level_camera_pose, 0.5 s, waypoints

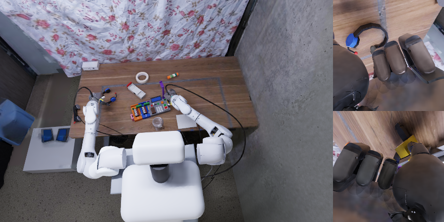R 18 1261 767, 26 95 19, 31 10 -95, 20, tips -43 -140 235, -43 -171 239, -20 -140 138, -1 -142 133, 16 -149 128. L -500 1219 730, 0 100 0, -63 0 77, 76, tips -95 120 213, -97 211 218, -43 152 124, -25 150 119, -8 162 112. Camera 1305, -1 88 47, 100 1 0
R504815442526595519531510405020t500500500i500500500m500500500r500500500l500500500 L375805432500600500437500577076t500500500i500500500m500500500r500500500l500500500

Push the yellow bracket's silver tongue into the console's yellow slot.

R503815442526595519531511405000 L375805432500600500437500578077i500499500
